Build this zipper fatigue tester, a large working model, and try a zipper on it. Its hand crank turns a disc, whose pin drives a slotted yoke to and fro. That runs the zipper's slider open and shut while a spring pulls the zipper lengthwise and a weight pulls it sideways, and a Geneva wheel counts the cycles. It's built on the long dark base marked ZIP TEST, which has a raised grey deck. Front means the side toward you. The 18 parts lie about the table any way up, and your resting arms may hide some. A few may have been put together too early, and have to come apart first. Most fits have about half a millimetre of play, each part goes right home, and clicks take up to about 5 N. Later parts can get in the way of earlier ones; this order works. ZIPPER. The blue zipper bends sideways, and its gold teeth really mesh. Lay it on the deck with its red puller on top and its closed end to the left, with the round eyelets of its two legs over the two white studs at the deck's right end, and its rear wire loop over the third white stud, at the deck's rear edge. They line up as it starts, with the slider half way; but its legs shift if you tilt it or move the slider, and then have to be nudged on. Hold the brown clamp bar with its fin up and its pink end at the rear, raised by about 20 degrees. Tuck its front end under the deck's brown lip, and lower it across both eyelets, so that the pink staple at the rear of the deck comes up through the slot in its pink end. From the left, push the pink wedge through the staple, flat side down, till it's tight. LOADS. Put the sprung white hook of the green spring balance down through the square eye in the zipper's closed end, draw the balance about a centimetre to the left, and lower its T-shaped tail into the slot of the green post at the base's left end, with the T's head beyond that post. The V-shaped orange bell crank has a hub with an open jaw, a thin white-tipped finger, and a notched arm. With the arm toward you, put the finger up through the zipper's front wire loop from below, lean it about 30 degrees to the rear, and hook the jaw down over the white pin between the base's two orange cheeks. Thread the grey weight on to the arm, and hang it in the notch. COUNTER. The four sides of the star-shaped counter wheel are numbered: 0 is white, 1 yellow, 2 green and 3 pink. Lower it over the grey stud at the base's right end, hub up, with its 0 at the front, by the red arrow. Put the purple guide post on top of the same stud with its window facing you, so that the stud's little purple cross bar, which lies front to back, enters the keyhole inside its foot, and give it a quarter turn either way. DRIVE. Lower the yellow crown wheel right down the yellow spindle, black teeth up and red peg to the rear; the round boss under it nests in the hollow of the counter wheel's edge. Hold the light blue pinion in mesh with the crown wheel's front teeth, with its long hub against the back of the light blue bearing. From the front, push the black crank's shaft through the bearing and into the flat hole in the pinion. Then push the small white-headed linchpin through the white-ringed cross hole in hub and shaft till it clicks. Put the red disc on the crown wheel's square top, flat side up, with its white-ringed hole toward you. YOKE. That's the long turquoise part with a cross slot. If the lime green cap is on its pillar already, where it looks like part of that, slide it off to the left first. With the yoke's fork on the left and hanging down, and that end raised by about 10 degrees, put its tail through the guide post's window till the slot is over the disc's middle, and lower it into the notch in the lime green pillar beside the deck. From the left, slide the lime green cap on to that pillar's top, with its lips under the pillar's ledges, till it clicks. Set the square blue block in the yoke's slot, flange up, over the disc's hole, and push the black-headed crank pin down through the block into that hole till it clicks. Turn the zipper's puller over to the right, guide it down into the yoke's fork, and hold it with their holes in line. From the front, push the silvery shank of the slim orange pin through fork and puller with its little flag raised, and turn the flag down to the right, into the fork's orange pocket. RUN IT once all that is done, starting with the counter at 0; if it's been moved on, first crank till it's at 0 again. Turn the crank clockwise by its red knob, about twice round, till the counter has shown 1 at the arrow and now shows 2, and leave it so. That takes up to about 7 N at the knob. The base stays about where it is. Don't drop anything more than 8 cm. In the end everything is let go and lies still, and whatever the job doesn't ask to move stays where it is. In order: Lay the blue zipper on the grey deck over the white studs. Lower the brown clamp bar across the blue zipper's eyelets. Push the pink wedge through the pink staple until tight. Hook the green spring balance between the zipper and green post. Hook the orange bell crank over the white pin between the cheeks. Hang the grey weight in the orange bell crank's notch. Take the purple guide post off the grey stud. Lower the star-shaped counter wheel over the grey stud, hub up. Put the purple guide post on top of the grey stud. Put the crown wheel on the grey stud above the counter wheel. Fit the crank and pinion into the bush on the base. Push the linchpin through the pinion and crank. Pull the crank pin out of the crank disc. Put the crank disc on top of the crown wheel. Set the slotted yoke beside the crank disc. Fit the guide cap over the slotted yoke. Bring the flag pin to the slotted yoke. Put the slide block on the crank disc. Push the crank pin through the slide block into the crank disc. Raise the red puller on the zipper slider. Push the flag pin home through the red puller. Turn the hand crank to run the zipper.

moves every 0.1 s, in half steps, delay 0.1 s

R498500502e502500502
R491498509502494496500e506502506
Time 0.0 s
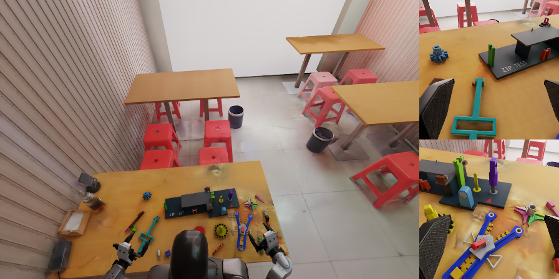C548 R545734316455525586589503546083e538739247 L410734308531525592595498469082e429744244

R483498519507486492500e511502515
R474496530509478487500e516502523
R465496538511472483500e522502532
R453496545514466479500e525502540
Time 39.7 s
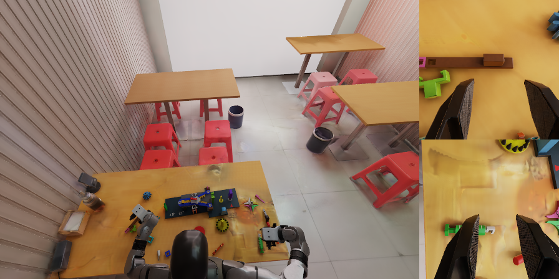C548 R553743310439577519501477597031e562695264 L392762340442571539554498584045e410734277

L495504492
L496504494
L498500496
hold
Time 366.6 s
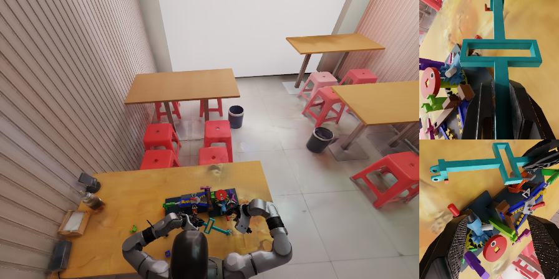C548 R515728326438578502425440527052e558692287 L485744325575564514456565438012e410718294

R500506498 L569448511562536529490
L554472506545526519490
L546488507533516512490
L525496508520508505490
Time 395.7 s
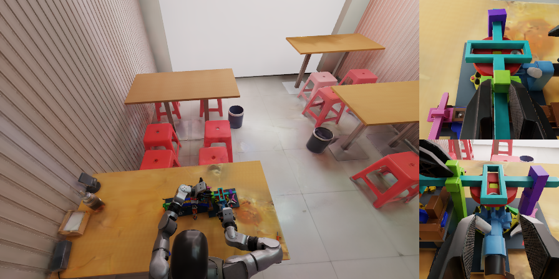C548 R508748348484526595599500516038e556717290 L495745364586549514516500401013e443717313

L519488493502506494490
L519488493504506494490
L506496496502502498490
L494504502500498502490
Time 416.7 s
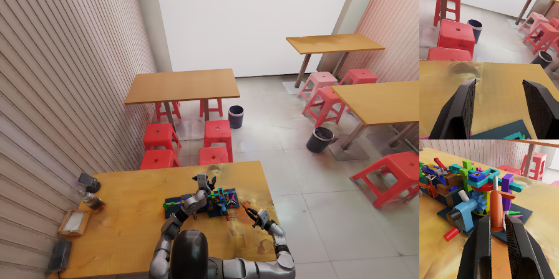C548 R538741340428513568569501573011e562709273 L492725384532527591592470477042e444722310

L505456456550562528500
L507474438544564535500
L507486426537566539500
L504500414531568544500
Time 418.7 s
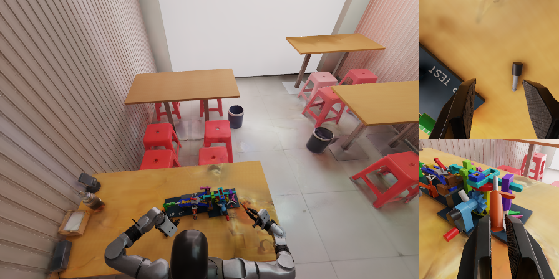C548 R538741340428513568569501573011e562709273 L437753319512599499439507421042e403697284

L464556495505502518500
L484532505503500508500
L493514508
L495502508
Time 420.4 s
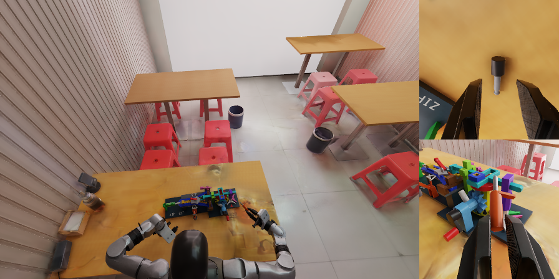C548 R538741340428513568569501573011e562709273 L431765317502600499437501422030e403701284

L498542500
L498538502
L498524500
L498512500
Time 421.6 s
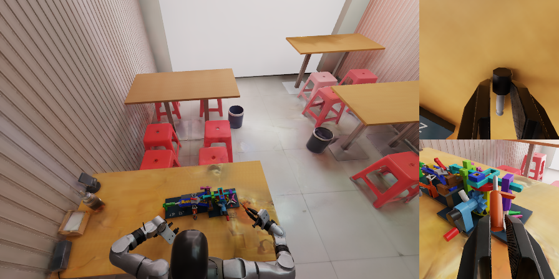C548 R538741340428513568569501573011e562709273 L431773318502600500438501422015e403705286

L498492498
L500486498
L502470500
L504456502
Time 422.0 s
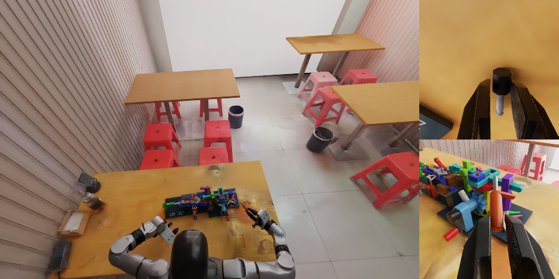C548 R538741340428513568569501573011e562709273 L430772317501600500438500422015e403704285

L506456502
L506462500
L506478500
L506488502
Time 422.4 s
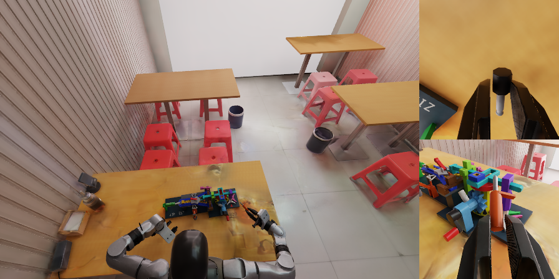C548 R538741340428513568569501573011e562709273 L430766317501600500438500422015e403701284

L506494502
L506494504
L506494504
L504496504
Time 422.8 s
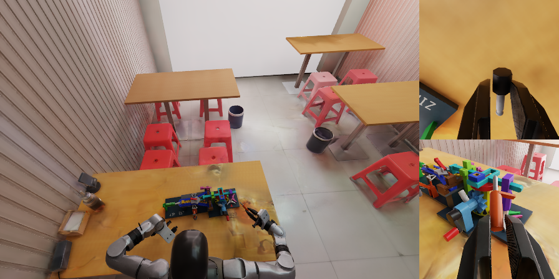C548 R538741340428513568569501573011e562709273 L430765317501600500438500422015e403701283

L504498502
hold
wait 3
L533502494499504484490
L565504487501506466490
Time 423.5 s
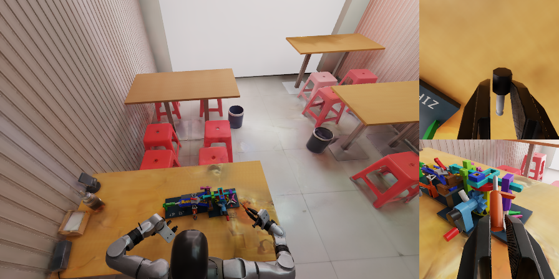C548 R538741340428513568569501573011e562709273 L431764318503600500438502422015e403701283

L610504478502506442490
L636502472501504426490
L646486477502496416490
L646472481502488414490
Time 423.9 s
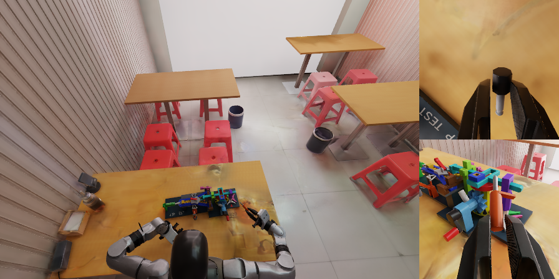C548 R538741340428513568569501573011e562709273 L450765314537593501441524423015e402703283

L633454494500478416490
L624444503500472418490
L605434522498462420490
L594428531498458424490
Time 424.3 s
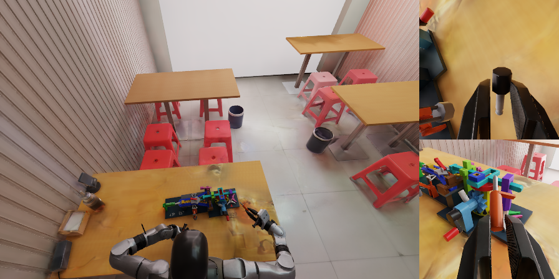C548 R538741340428513568569501573011e562709273 L472758314577563510471548417015e403709284

L573428549497450428490
L560430563495446431490
L540438579495440437490
L530444588492436441490
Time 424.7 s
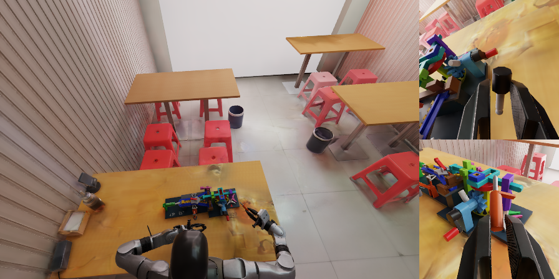C548 R538741340428513568569501573011e562709273 L486745323590526536520549415015e406718286

L523454600492432447490
L520460606492430451490
L520466604493434459490
L523470600493436463490
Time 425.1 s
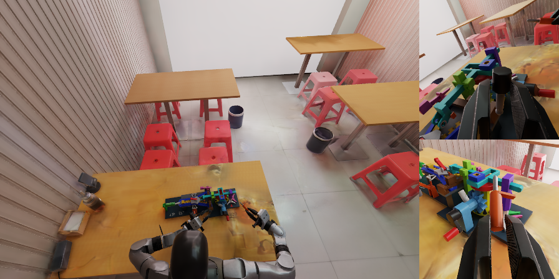C548 R538741340428513568569501573011e562709273 L492737340573500569565530431015e416730291

L534468589490446469490
L542466579488452473490
L547474566486462479490
L550482554483470483490
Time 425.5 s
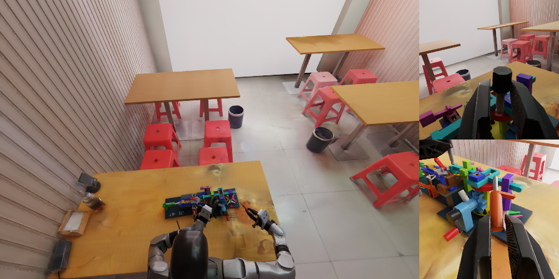C548 R538741340428513568569501573011e562709273 L500731355547493588588510454015e433737298

L538496535485480489490
L529504520488488493490
L513516509494494498490
L512518501
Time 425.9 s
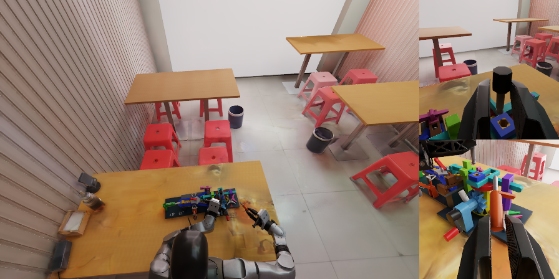C548 R538741340428513568569501573011e562709273 L506731361535499594594500465015e446737301

L506508496
L511500493506504498490
L511492491506504498490
L511494491
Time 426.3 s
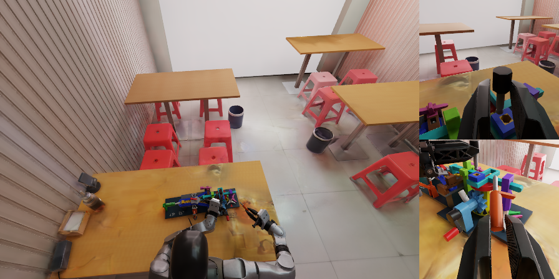C548 R538741340428513568569501573011e562709273 L505734362533500594594499467015e447738300

L513492489
L511492491
L509494493
L506494494
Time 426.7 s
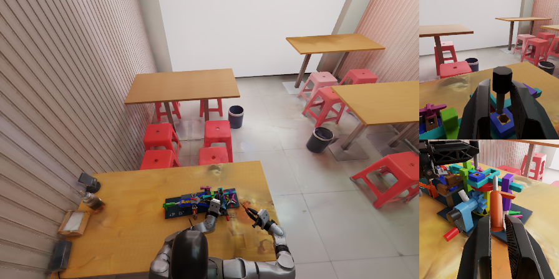C548 R538741340428513568569501573011e562709273 L506733362534499594594500466015e448738300

L502496496
hold
hold
hold
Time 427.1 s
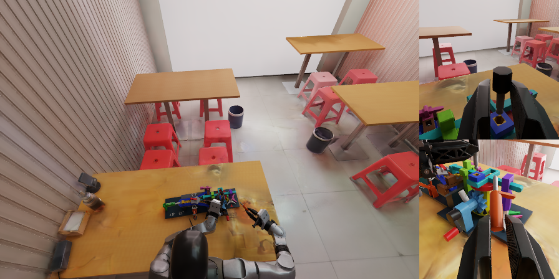C548 R538741340428513568569501573011e562709273 L507732361535498594594499465015e448738300

hold
L500504502
L500506500
L500506502498498502490
L502506500
L502508500
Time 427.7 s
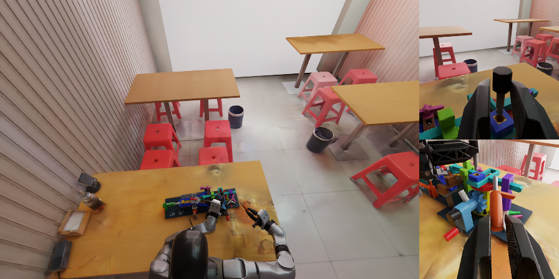C548 R538741340428513568569501573011e562709273 L507733361535498594594500465015e448738300

L500508502498500502490
L500506500
hold
hold
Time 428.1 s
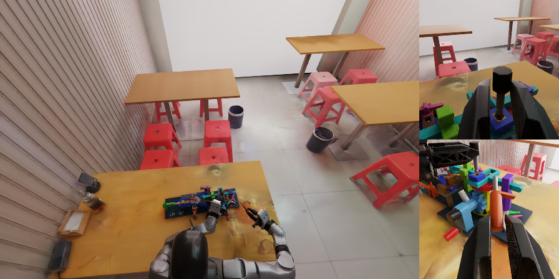C548 R538741340428513568569501573011e562709273 L507734361535499594594500465015e448738299

hold
L500504500
L500506502
L500508502
L500508502
L502506500
L502506498
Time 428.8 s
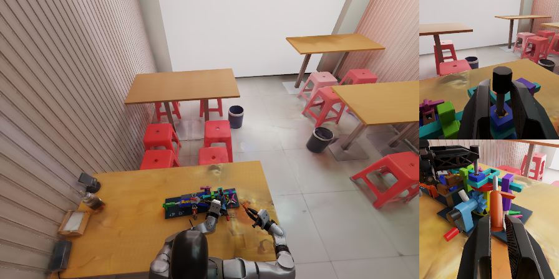C548 R538741340428513568569501573011e562709273 L507735361534500594594500466015e448738299

L502508498
L500510500
L502508500
L502504500
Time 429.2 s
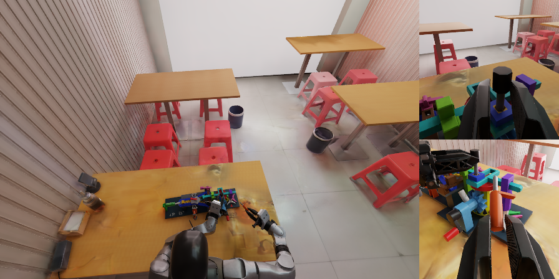C548 R538741340428513568569501573011e562709273 L506737361534500594594500466015e448739299

L502502498
L502502498
L502504498
L502504500
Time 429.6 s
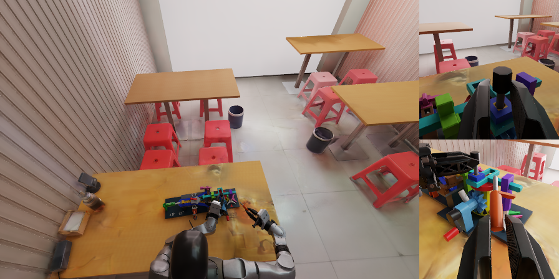C548 R538741340428513568569501573011e562709273 L506738361534500594594500466015e448739298

L502504498
L502502498
hold
hold
